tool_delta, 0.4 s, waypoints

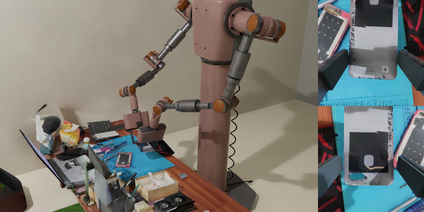R -105 886 1862, 18 91 -38, -91 0 -42, 78. L -61 886 1771, -19 90 39, 90 0 44, 70. Camera 964, 0 34 94, 100 0 0

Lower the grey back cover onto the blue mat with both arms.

R500499501500500501486 L500500500500500500495
